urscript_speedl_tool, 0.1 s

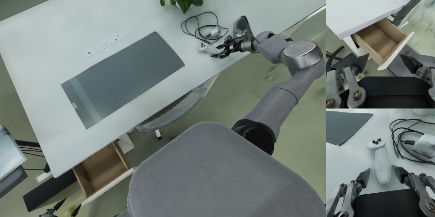R 334 902 684, -65 70 30, 43 1 90, 68. L -435 886 -186, 32 67 67, 95 -20 -25, 88. Camera 915, 0 95 31, 100 0 0

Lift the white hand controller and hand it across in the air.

speedl(in_tool([-0.001, 0.003, -0.004, 0.00, 0.00, 0.00]), a=5) # right
rq_move(59) # right
speedl(in_tool([-0.002, 0.003, -0.001, 0.00, 0.00, 0.00]), a=5) # left
rq_move(0) # left
